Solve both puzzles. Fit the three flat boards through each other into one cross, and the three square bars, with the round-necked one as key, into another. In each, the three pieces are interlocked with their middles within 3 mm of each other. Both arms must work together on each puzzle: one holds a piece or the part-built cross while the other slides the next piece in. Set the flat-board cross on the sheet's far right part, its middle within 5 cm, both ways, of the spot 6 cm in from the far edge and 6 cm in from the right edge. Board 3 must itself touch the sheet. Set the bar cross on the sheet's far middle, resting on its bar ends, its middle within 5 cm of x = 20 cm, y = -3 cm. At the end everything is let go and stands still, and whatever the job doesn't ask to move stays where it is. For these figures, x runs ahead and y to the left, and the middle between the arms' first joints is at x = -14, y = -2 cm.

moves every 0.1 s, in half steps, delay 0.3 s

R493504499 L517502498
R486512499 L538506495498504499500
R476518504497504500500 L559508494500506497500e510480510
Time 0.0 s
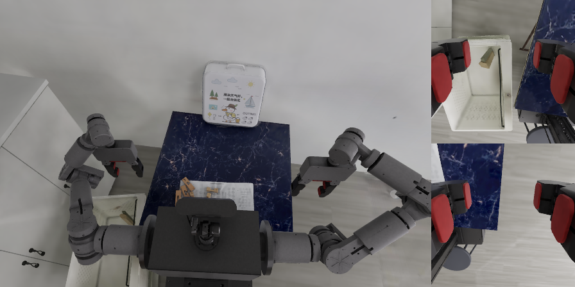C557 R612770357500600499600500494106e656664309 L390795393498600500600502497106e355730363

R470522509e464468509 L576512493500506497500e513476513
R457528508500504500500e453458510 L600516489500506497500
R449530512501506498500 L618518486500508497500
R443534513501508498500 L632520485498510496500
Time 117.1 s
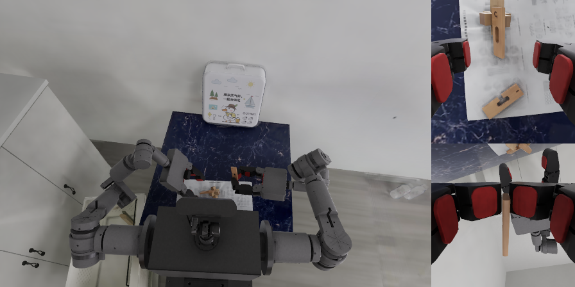C557 R524798387404517521475472407001e589726363 L483813378547588493480503402106e386760362

hold
hold
L503502500498494506500
L507504498497488513500
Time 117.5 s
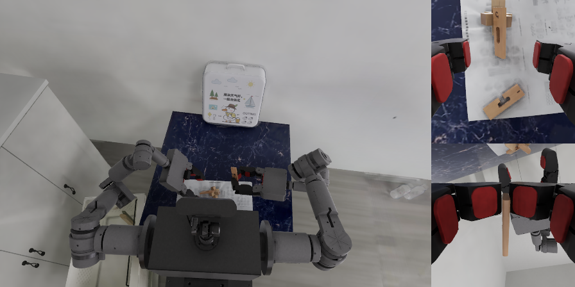C557 R524798387404517521475472407001e589726363 L482813378546589494481503402106e388758363

L510508498495478525500
L513510500496468533500
L514508501498462537500
L516510500501458540500
L514512499503460537500
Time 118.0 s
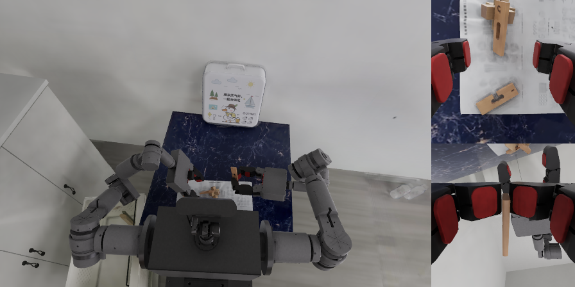C557 R524798387404517521475472407001e589726363 L484816378528596497501497400106e402752366

L514512499505464532500
L511520499504476524500
L511528496501486514500
L500534500501492506500
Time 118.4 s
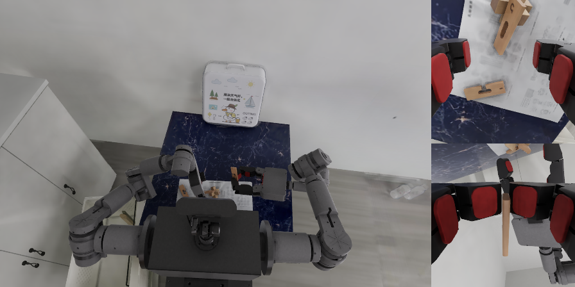C557 R524798387404517521475472407001e589726363 L486818378505600502527501404106e420744367

L495536503
L496528502e502524488
L497518500e509520486
L500508500
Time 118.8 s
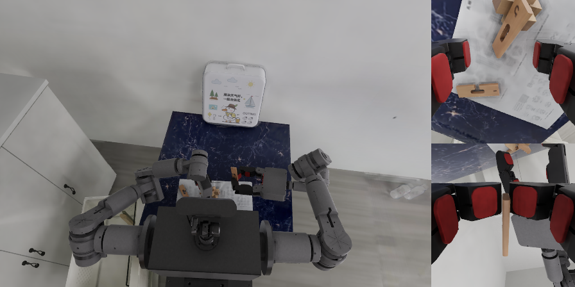C557 R524798387404517521475472407001e589726363 L487824377500600503533503406106e428743365

hold
hold
hold
hold
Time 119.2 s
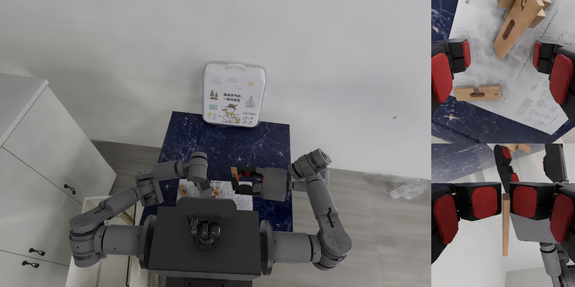C557 R524798387404517521475472407001e589726363 L486827378499600504533504406106e427746364

L506498502500500500493
L512496505501502498493
L509498505500502500487
L505502504500500500487
L502506501500500500487
L498508499499500502487
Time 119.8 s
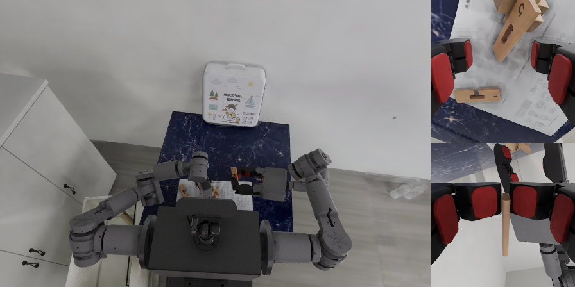C557 R524798387404517521475472407001e589726363 L487827378499600504532504405072e428746364

L498506499499498502487e508512491
L497504500502498501487e505514491
L498502499500500500495
L498502499500500500487
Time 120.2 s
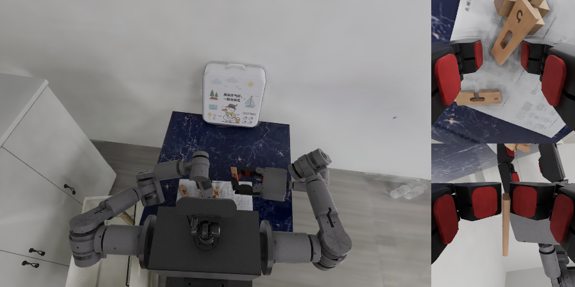C557 R524798387404517521475472407001e589726363 L487828379498600503533504406035e429746363

L500500500500500500496
hold
hold
hold
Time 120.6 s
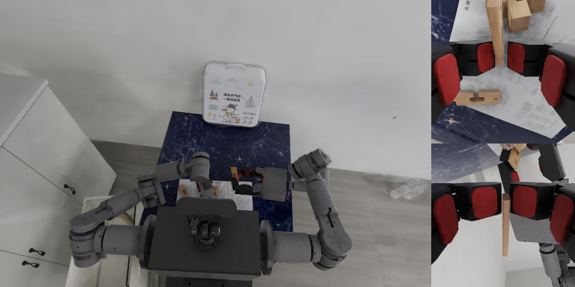C557 R524798387404517521475472407001e589726363 L488828378499600504533504406003e429747362

hold
hold
hold
hold
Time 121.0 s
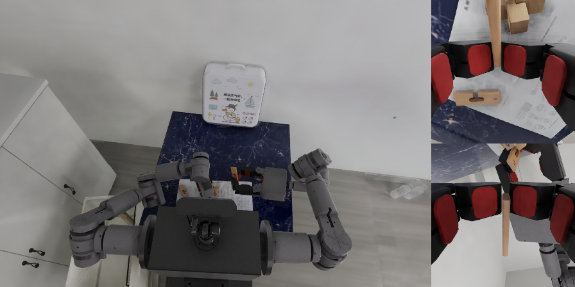C557 R524798387404517521475472407001e589726363 L488828378499600504533504406002e429747362

L491492505
L482484506
L475482505
L471482504
L467486502
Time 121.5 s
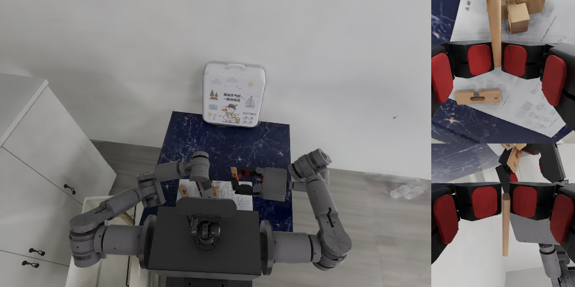C557 R524798387404517521475472407001e589726363 L486826379499600504533504406002e428747363

L464492499
L477496499
L493500499
hold
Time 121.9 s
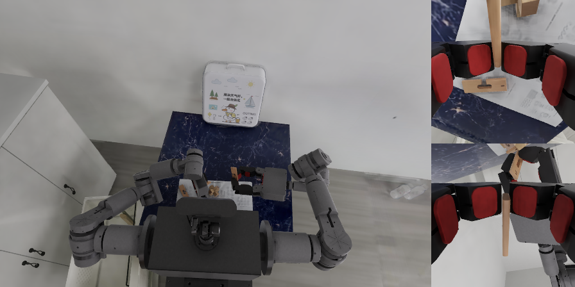C557 R524798387404517521475472407001e589726363 L480823379499600504532504406002e425747364

hold
L506498492496490499499
L511498483490480497499
L517498470483462496499
L522496461475448495499
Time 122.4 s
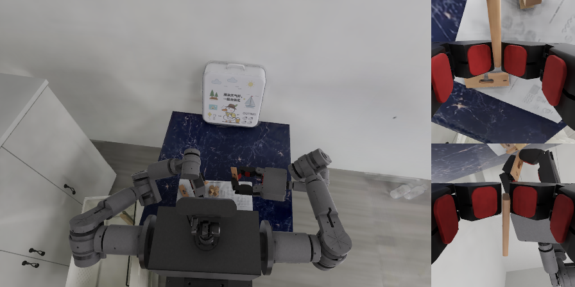C557 R524798387404517521475472407001e589726363 L479823379499600503536503407002e424748364

L527494458471442497499e500480510
L527494458469438500499e492474516
L526494459468438505499
L517500460468438507499
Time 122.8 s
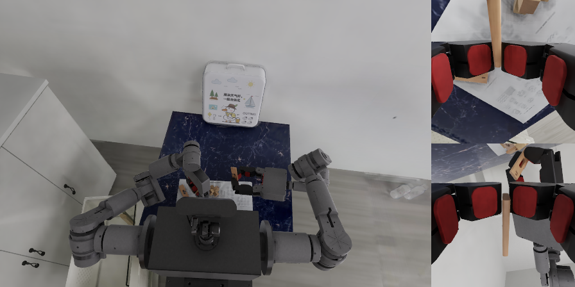C557 R524798387404517521475472407001e589726363 L483823371503599486565488425002e425748364

L524496455465440510499e497480510
L532492451464442512499e494470513
L528494456465442518499
L517500460464442522499
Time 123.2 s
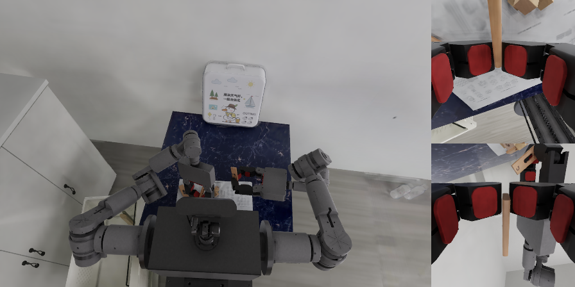C557 R524798387404517521475472407001e589726363 L489822361510592463593478471002e426743365

L519500461466450519499
L526500459468456517499e501470508
L520506473477470512499e501472508
L510512488489484507499
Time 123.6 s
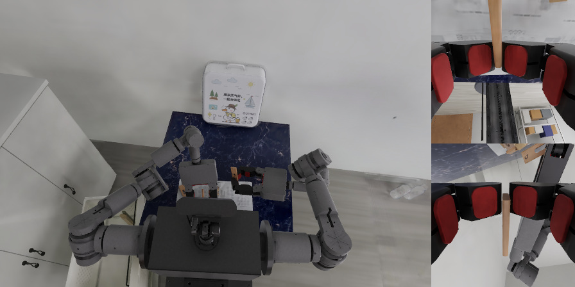C557 R524798387404517521475472407001e589726363 L491822354515584448599489510002e426739367

L504514493495494503499
L502512494
L501506498
hold
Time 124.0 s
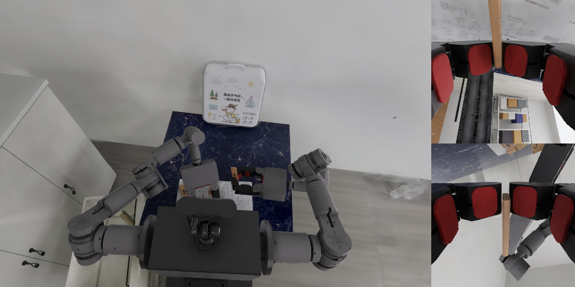C557 R524798387404517521475472407001e589726363 L494824349518578441597497526002e427736367

hold
hold
L501500498500500500540
L501500498500500500540
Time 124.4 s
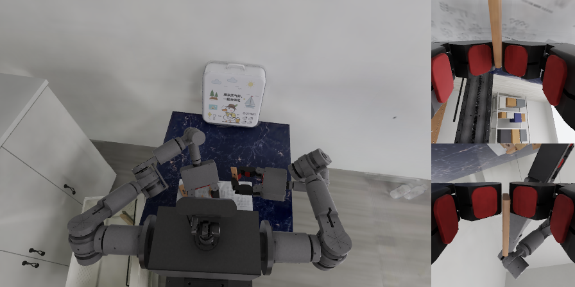C557 R524798387404517521475472407001e589726363 L494825349518578440597497526002e427735367

L500500500500500500540
L500500500500500500540
L500500500500500500540
L500500500500500500534
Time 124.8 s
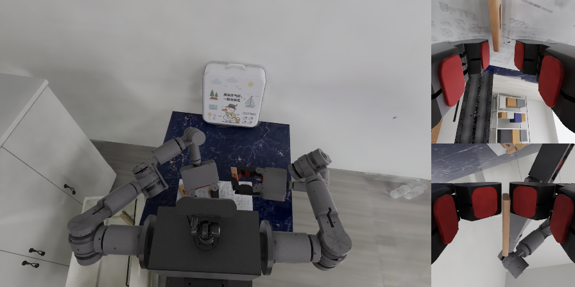C557 R524798387404517521475472407001e589726363 L495825349518578441597497526037e427735367

L500500500500500500535
L500500500500500500512
hold
hold
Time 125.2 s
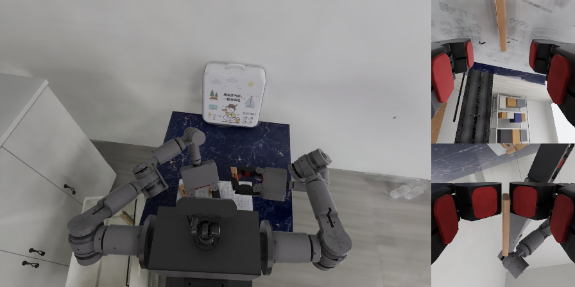C557 R524798387404517521475472407001e589726363 L495825349518578441597497526106e427735368

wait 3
L500496500
L500492503
L499478504
L498466506
L500462503507506495500
L506460499510514490500
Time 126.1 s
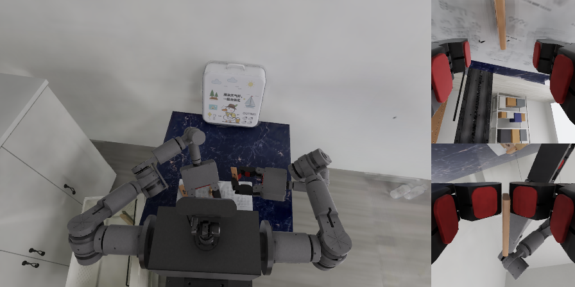C557 R524798387404517521475472407001e589726363 L495823350518578441597497526106e427735368

L517474498522532477500
L528486497531546466500
L527492499536552465500
L520496504538554467500
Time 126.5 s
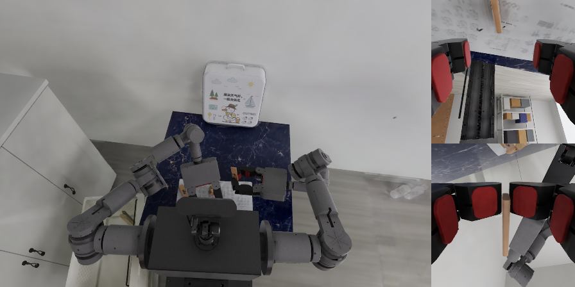C557 R524798387404517521475472407001e589726363 L497815350518582446598486513106e424735369

L512500507541554469500
L504502511543554473500
L497506513542554478500
L493510518541554482500
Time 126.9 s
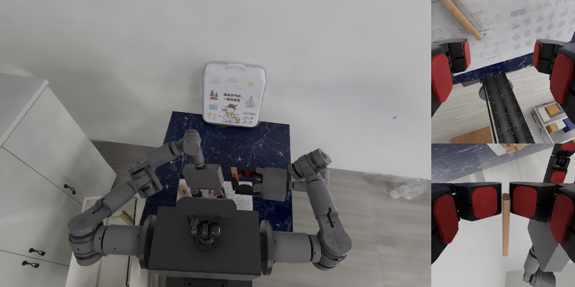C557 R524798387404517521475472407001e589726363 L502814350522591464585464462106e420739369

L488512521543552486500
L482514522546552489500e488530493
L478516523545552493500e510562472
L477516525545552496500
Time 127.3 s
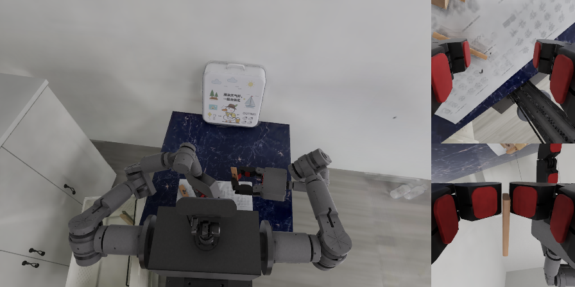C557 R524798387404517521475472407001e589725363 L501815353524595482562471427106e417744368

L478514521537540497500
L484512513525528498500
L492508506513512500500
Le520518473
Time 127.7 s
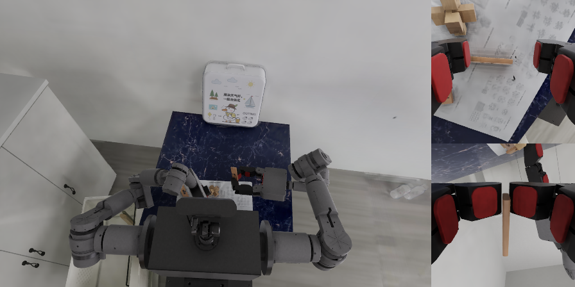C557 R524798387404517521475472407001e589725363 L496819359525597505528498404106e422759358

hold
hold
hold
hold
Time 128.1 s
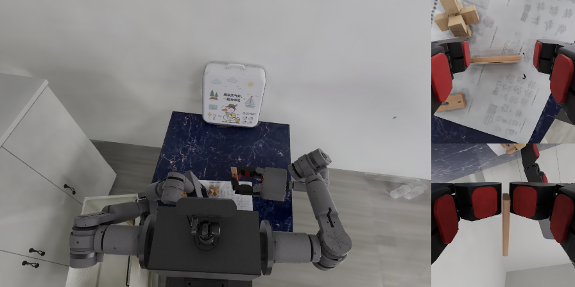C557 R524798387404517521475472407001e589725363 L495819359525596508525501403106e428767349

hold
L497492510499496502500
L495484519497490503500
L494488542498480506500e496460536
L496496559495470509500e490450546
L495508556496474507500
L494516542498480506500
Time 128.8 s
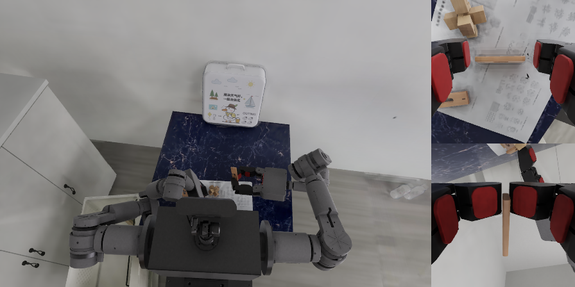C557 R524798387404517521475472407001e589725363 L495817365521597509535501406106e428763352

L492528519499490504500e475488521
L489536504e463498519
L479526493
L474510491
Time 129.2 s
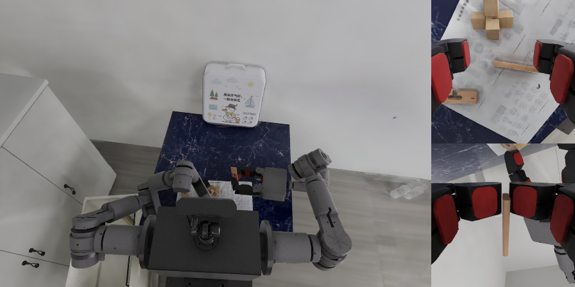C557 R524798387404517521475472407001e589725363 L494820372517598510546501411106e426759357

L472498490
L472494490
L485492474503510497500e477500509
L498490459504520493500e486518491
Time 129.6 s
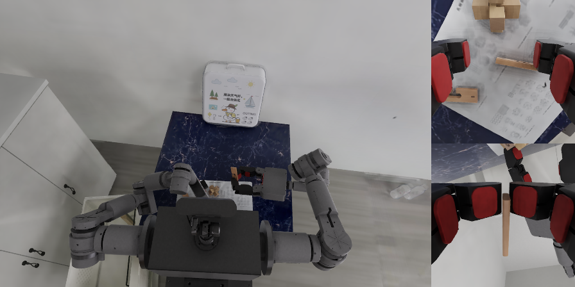C557 R524798387404517521475472407001e589725363 L488823370517598510546501411106e420761358

L508494455505524491500
L515498460505522491500
L512498476502512494500e523532459
L502500494
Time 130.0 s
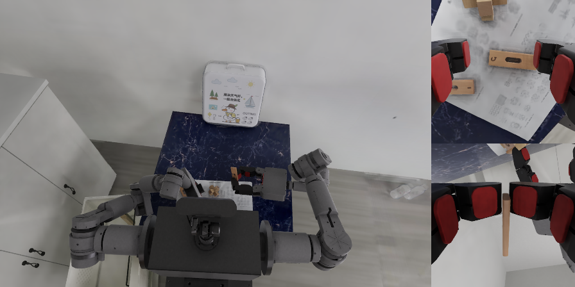C557 R524798387404517521475472407001e589725363 L487822363522597510534502406106e420765355

hold
hold
hold
L501504498
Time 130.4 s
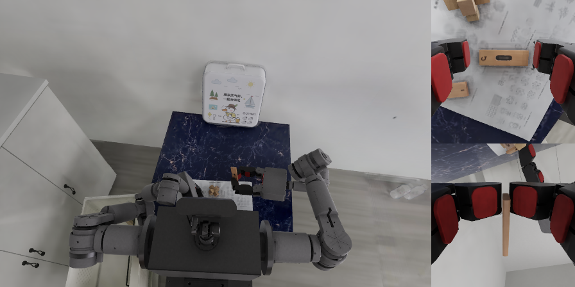C557 R524798387404517521475472407001e589725363 L488822361524597509530502405106e423771348

L503508497
L505514497e500514484
L508516496498502499500e498516483
L507514495e493512489
L503512497
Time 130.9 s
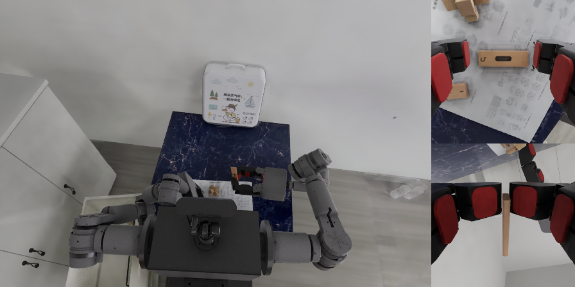C557 R524798387404517521475472407001e589725363 L489824361524597509530502405106e424772346

L498508499
hold
hold
hold
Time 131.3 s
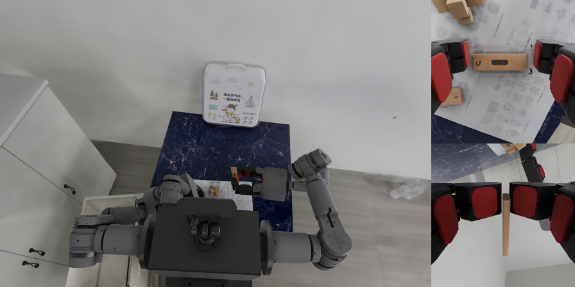C557 R524798387404517521475472407001e589725363 L491825360525596509529501404106e425774344

L492498504
L484498507500496500500
L488502505
L493504502e483496514
L494502501e486494514
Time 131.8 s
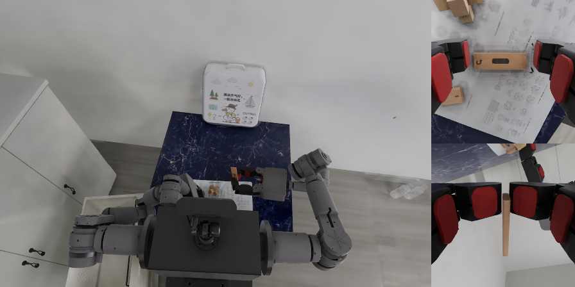C557 R524798387404517521475472407001e589725363 L489825361525596509530501405106e423774344

hold
hold
hold
L500504500
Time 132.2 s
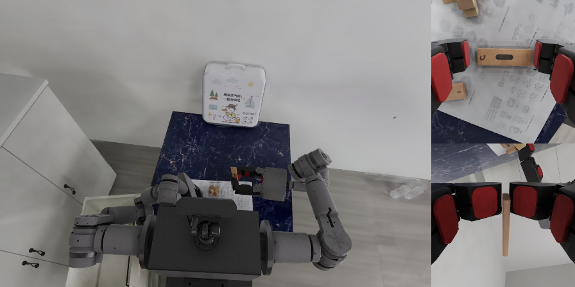C557 R524798387404517521475472407001e589725363 L488825361525596509531501405106e422774345

L500508500
L500508500
hold
hold
hold
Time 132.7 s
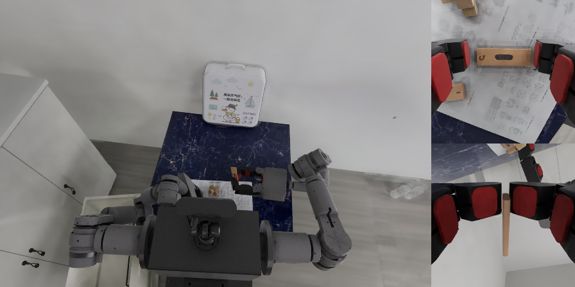C557 R524798387404517521475472407001e589725363 L488826361525596509531501405106e421775345

hold
L500500500500500500460
L500500500500500500460
L500500500500500500460
L500500500500500500460
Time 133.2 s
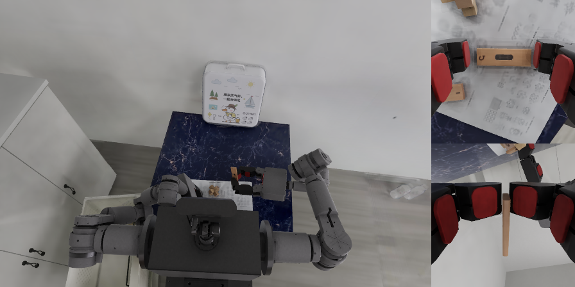C557 R524798387404517521475472407001e589725363 L488826361525596509531501405090e421775345

L500500500500500500460
L500498500500500500460
L500500500500500500460
hold
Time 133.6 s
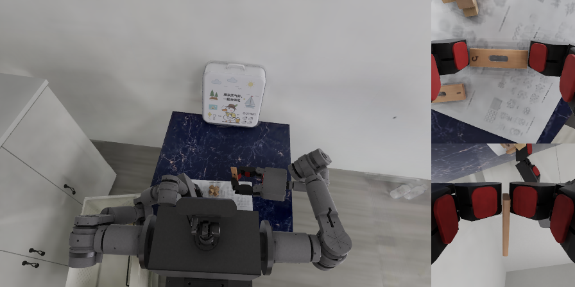C557 R524798387404517521475472407001e589725363 L488826361525596509531501405070e421775345

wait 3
L504492501
L507484501
L504474501500500497490
L503466500e499472533
L506452508497492495490e502464538
L510442516492486491490
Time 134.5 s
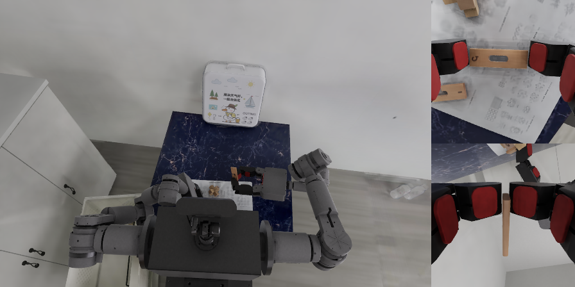C557 R524798387404517521475472407001e589725363 L488824361525596509531501405070e423773346

L514434530484476484490
L519428539478468479490e487464538
R498502499 L531420547470460473490e469460547
R495504496500500497499 L539414550466458469490
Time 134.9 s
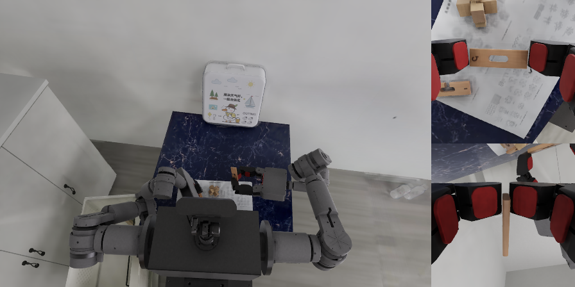C557 R524798387404517521475472407001e589725363 L490813364531595506540492409070e424767351

R492502494502502488499 L539414553463458469490
R488500493504504483499 L536416553462458471490e468468533
R475500490508504475499 L536416551459460471490e454466537
R463502488509506471499 L534416554458464473490
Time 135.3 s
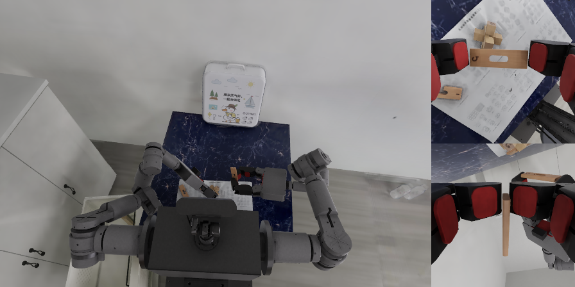C557 R523798387405522522473474407001e584720362 L498794376552585495562458434070e420759358

R457502486508506475499e426412473 L527428549459470477490
R456504484505506478499e440418469 L521440541464474481490e461476522
R468504489503506484499 L515458528475482487490e451484522
R476502491502504491499 L508472522484488492490
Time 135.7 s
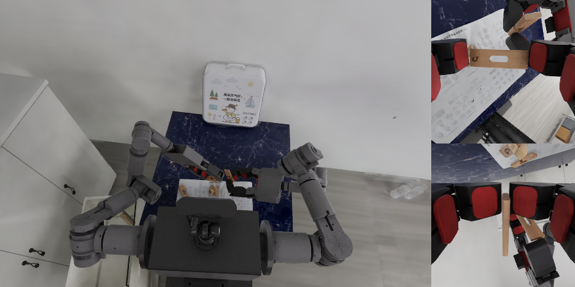C557 R517799384411536527466484407001e573709359 L504780385567573487565434463070e415754363

R488502495 L502488510493494496490
Re510488503 L500496503e487498503
Re515490504 Le487498503
hold
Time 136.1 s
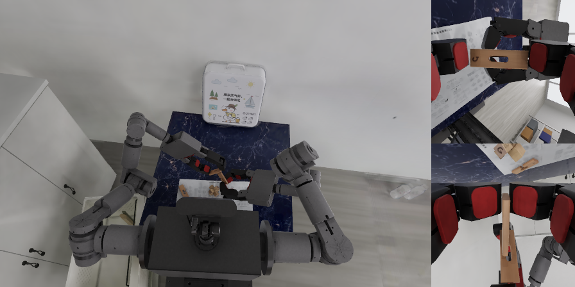C557 R512800382414542530462488408001e565699356 L506773390574566485563425479070e410751365

hold
hold
L500502503500498497490
L499506504500496497490
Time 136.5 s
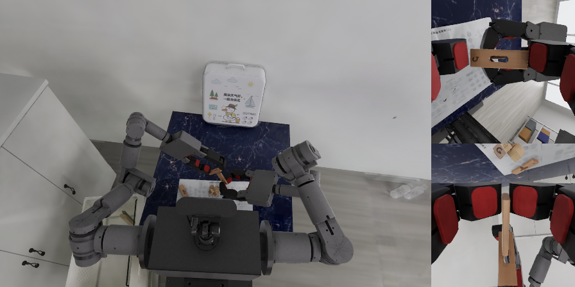C557 R512800382415542530462488409001e566698356 L506773389573566485563425479070e408752366

L496510505498494496490e463520495
L496512505499494494490e454524493
L500510500
L505506497
L501504498
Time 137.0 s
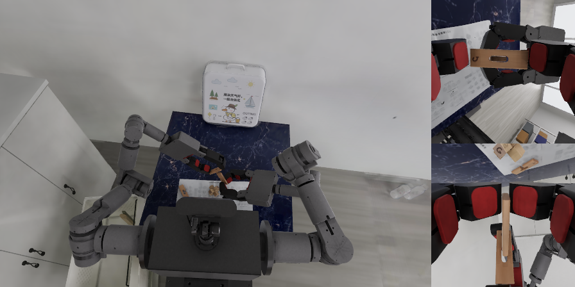C557 R512800382415542530462488409001e566698356 L506775391576564487561423481070e405754365

Le484502500
Le486500501
hold
hold
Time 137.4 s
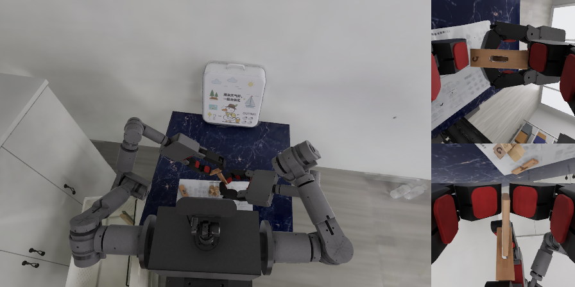C557 R512800382415542530462488409001e566698356 L506776390576563487561423481070e402756364

hold
L500500500497496497490
L498502499496490499490
L497504497494488501490
L497502497493490499490e478510495
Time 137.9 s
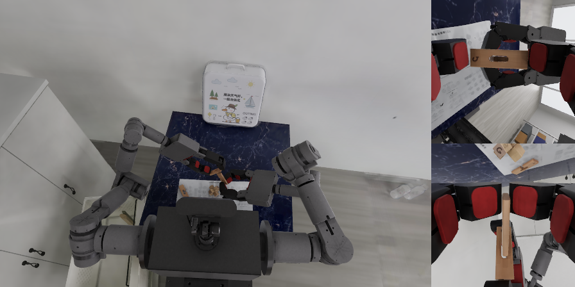C557 R512800382415542530462488409001e566698356 L506775390577563488560422482070e401757364

L498502499496494499490e478504498
hold
hold
hold
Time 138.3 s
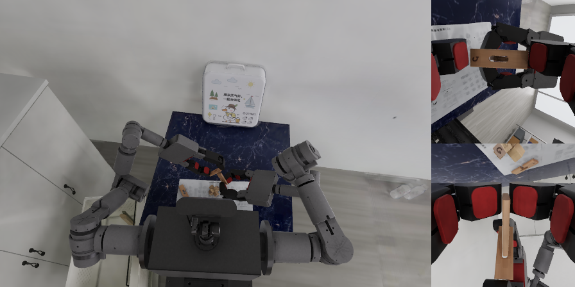C557 R512800382415542530462488409001e566698356 L505776390578562491561422489070e399759363

hold
L503498500503506503490
L507494498505512504490
L506494499506512505490
L503494500508512506490
